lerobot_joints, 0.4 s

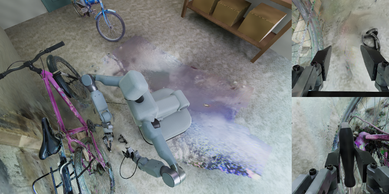R joints -146 -62 84 117 58 -10 16, 387 162 403, 30 78 -55, 89 -2 45, 22. L joints 37 3 56 -117 -18 -18 1, 277 209 276, 43 -68 -60, -90 -27 -34, 44. Camera 146 437 1700, -20 -42 -89, -91 42 0
{"right_j1.pos": -146.2, "right_j2.pos": -62.2, "right_j3.pos": 84.0, "right_j4.pos": 117.2, "right_j5.pos": 58.5, "right_j6.pos": -9.6, "right_j7.pos": 15.6, "right_grip.pos": 22, "left_j1.pos": 36.9, "left_j2.pos": 3.1, "left_j3.pos": 56.1, "left_j4.pos": -117.4, "left_j5.pos": -18.1, "left_j6.pos": -18.4, "left_j7.pos": 0.9, "left_grip.pos": 43}

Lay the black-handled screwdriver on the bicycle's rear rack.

{"right_j1.pos": -146.2, "right_j2.pos": -62.2, "right_j3.pos": 84.0, "right_j4.pos": 117.2, "right_j5.pos": 58.5, "right_j6.pos": -9.6, "right_j7.pos": 15.6, "right_grip.pos": 0, "left_j1.pos": 29.0, "left_j2.pos": 11.7, "left_j3.pos": 45.2, "left_j4.pos": -116.7, "left_j5.pos": -43.2, "left_j6.pos": -18.6, "left_j7.pos": 28.6, "left_grip.pos": 44}
